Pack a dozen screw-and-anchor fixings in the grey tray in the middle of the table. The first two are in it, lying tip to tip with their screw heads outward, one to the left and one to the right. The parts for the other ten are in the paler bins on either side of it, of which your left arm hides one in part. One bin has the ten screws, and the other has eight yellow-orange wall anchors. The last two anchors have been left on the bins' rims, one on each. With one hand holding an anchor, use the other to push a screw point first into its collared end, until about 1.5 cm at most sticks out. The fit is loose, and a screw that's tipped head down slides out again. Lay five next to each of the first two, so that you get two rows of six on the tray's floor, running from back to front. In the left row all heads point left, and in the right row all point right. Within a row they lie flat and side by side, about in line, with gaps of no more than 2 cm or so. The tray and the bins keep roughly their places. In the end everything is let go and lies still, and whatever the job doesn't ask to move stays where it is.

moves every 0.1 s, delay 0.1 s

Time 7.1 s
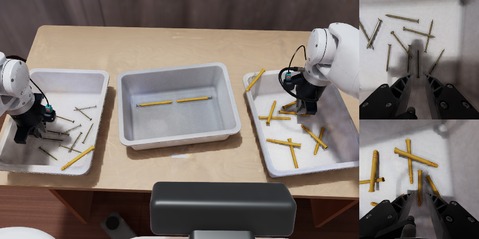C559 R585704381500600500510500599024e596611310 L402704360500600500489500401021e397609290

R499507500 L502507500
R499504500 L502506500
L501505500
L501504500
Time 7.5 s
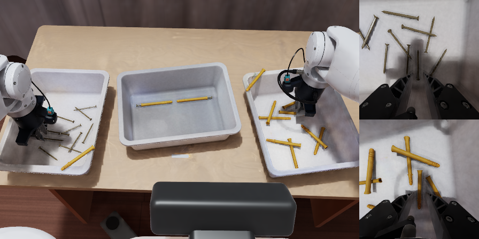C559 R585706381500600500510500599024e595612310 L402707360500600500489500401021e397610290

L501503500
L502503500
L502504501
L501504500
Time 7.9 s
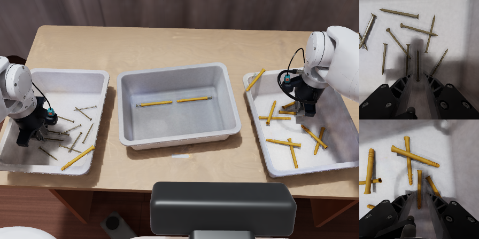C559 R585706381500600500510500599024e595612310 L402708360500600500489500401021e398610291

L501503500
L501504500
L500500500
hold
